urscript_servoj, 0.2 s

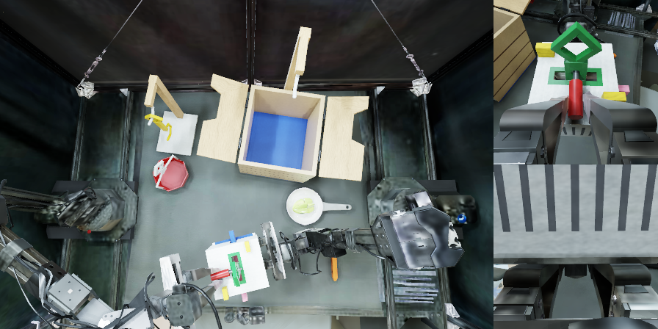R joints 15 28 41 2 -80 0, -132 32 148, -23 96 16, 97 24 -1, 22. L joints -39 -10 19 49 57 -74, -144 77 281, 21 -76 -62, -96 -27 1, 14. Camera -1 1 881, 17 2 -98, 0 -100 -2
servoj([0.2541, 0.4835, 0.7164, 0.0280, -1.3892, -0.0048]) # right
rq_move(165) # right
servoj([-0.6764, -0.1765, 0.3345, 0.8541, 0.9864, -1.2885]) # left
rq_move(197) # left

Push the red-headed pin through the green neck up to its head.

rq_move(255) # right
servoj([-0.6539, -0.1561, 0.3032, 0.8585, 0.9822, -1.2677]) # left
rq_move(255) # left
